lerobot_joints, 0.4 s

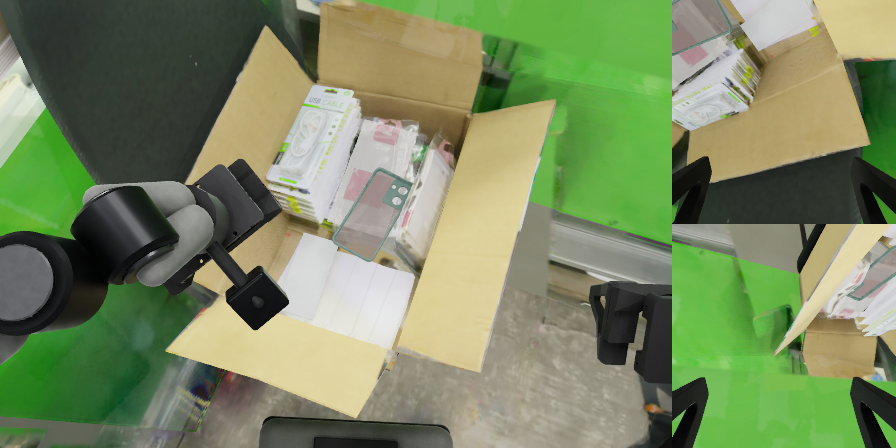R joints 49 82 114 -137 24 -67 -92, 282 -245 495, 58 1 -81, -1 100 0, 89. L joints 50 109 104 -142 23 2 -87, 356 162 431, 30 1 -95, -63 75 -19, 89. Camera 154 15 936, 39 4 -92, 5 -100 -3
{"right_j1.pos": 49.2, "right_j2.pos": 81.8, "right_j3.pos": 114.3, "right_j4.pos": -136.9, "right_j5.pos": 24.2, "right_j6.pos": -66.8, "right_j7.pos": -91.9, "right_grip.pos": 99, "left_j1.pos": 49.9, "left_j2.pos": 109.1, "left_j3.pos": 103.6, "left_j4.pos": -142.5, "left_j5.pos": 23.2, "left_j6.pos": 2.3, "left_j7.pos": -86.8, "left_grip.pos": 99}

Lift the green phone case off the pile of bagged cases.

{"right_j1.pos": 43.8, "right_j2.pos": 79.6, "right_j3.pos": 105.5, "right_j4.pos": -136.0, "right_j5.pos": 20.3, "right_j6.pos": -62.8, "right_j7.pos": -91.0, "right_grip.pos": 99, "left_j1.pos": 49.9, "left_j2.pos": 109.1, "left_j3.pos": 103.6, "left_j4.pos": -142.5, "left_j5.pos": 23.2, "left_j6.pos": 2.3, "left_j7.pos": -86.8, "left_grip.pos": 99}
